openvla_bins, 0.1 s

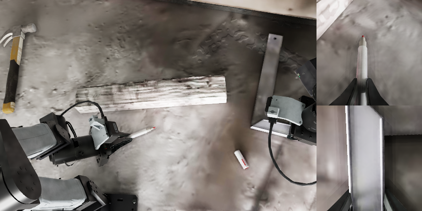R 334 62 683, -5 35 93, 33 -88 35, 32. L -87 89 751, 87 -14 47, 37 81 -45, 11. Camera 715, -18 -39 -90

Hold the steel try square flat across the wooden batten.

128 128 128 128 128 128 0 128 128 128 128 128 128 0
